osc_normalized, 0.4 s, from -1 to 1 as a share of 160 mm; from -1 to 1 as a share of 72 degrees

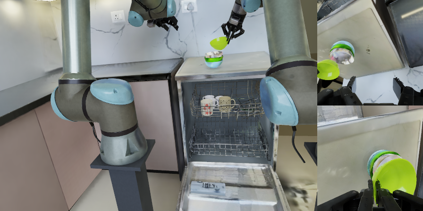R 818 -41 -470, 39 32 -86, 13 91 40, 6. L 753 264 -365, 68 -36 -64, 47 88 0, 66. Camera -564 -4 -329, 90 28 -34, 25 -96 -12

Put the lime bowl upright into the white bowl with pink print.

[0.109, 0.180, -0.035, 0.038, 0.179, -0.118, 1.00, 0.000, 0.000, 0.000, 0.000, 0.000, 0.000, -0.51]
